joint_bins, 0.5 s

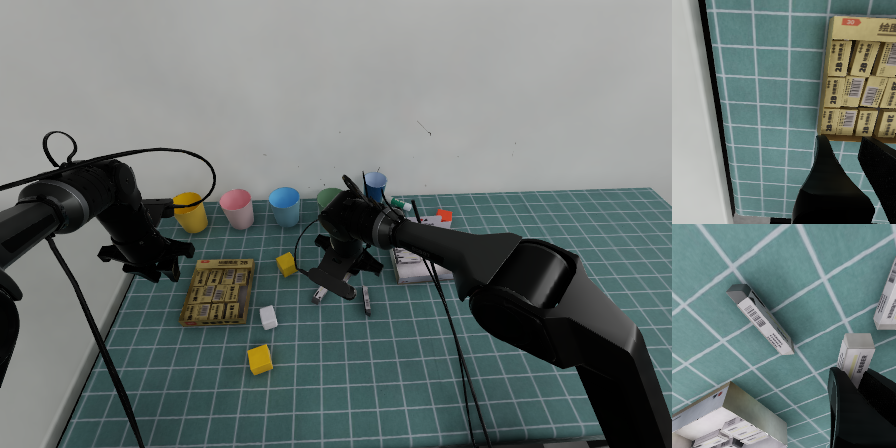R joints 43 134 -110 -12 64 -101, 388 5 47, 19 -9 -98, 53 85 2, 14. L joints 8 100 -74 1 66 5, 336 352 122, 1 1 -100, 4 -100 -1, 28. Camera 25 49 603, 66 -3 -75, -3 -100 1

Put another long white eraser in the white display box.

113 98 182 110 95 196 18 128 128 128 128 128 128 70
